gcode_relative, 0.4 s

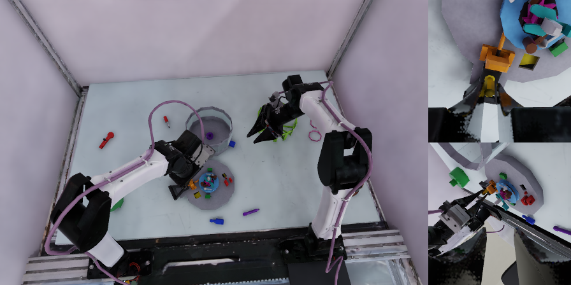R 358 -151 154, 2 71 -70, -37 -65 -67, 28. L 244 95 66, 16 -19 -97, -77 -64 0, 11. Camera -91 5 923, 49 -2 -87, -7 -100 -1

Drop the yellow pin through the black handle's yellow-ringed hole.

T1 G91 G1 X0.0 Y0.0 Z0.0 A0.0 B0.0 C0.0 S28.9
T2 G91 G1 X0.0 Y0.0 Z-5.2 A0.0 B0.0 C0.0 S0.0
